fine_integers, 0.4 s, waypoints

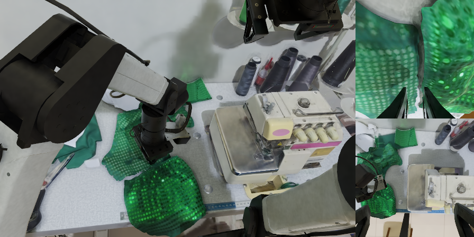R 276 -266 413, 45 -1 -89, 1 -100 2, 98. L 271 -50 50, -3 4 -100, -94 -33 2, 20. Camera -81 -2 640, 62 -19 -76, -19 -98 9
27573,-26609,41294,30460,253,7170,9820,27111,-4985,5010,-25487,18086,839,2038

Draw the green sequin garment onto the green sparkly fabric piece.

27571,-26607,41294,30461,253,7170,9820,27624,-6150,1728,-25541,18169,193,2000
